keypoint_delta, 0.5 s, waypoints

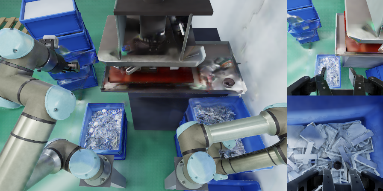R 480 1251 272, 0 100 0, -100 0 6, 29. L -327 528 465, 0 87 49, 100 0 -1, 52. Camera 837, -1 85 53, 100 2 0

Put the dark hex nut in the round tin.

R502505501495500499504500499 L500500500496500500505500500
